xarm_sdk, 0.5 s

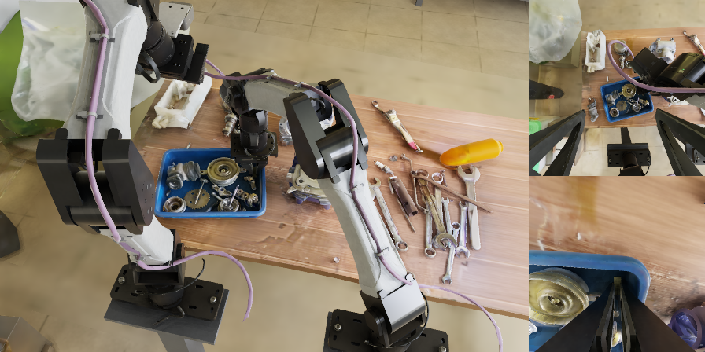R 339 119 16, -1 0 -100, 27 -96 0, 7. L 278 242 321, 48 -1 -88, -2 -100 0, 90. Camera -307 -51 829, 61 14 -78, 22 -98 0
right.set_servo_cartesian([339.4, 118.8, 16.0, -179.7, 0.5, 15.6])
right.set_gripper_position(70)
left.set_servo_cartesian([278.2, 242.2, 320.7, 179.7, -28.6, -0.8])
left.set_gripper_position(850)

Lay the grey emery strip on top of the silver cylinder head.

right.set_servo_cartesian([338.5, 93.6, 95.9, -181.2, -0.1, 28.1])
right.set_gripper_position(21)
